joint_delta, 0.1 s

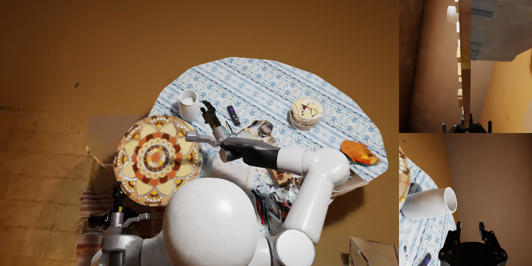R joints 87 32 -119 -97 35 30 -38, 590 -20 245, 90 39 -19, 28 -19 94, 39. L joints 6 26 28 -34 49 -21 72, 328 394 -36, 99 -2 10, 9 -23 -97, 6. Camera 12 22 1320, 39 -2 -92, -3 -100 1

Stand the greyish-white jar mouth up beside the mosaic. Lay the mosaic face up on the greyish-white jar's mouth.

R496512431525405427494501 L500500500500500500500494
